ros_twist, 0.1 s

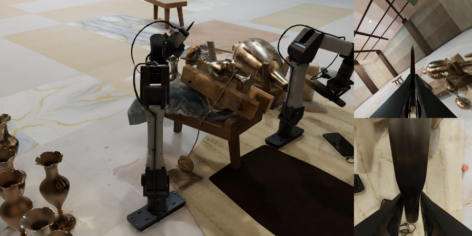R -47 -630 139, 25 -14 -96, -22 -97 9, 36. L 375 -93 434, 18 -92 34, -74 -35 -58, 9. Camera -745 899 851, 67 -57 -47, -65 -76 0

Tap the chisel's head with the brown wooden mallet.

right_twist: {linear: {x: -0.068, y: -0.030, z: -0.119}, angular: {x: 0.09, y: 0.30, z: 0.03}}
right_gripper: {position: 0.000}
left_twist: {linear: {x: 0.000, y: 0.000, z: 0.000}, angular: {x: 0.00, y: 0.00, z: 0.00}}
left_gripper: {position: 0.000}
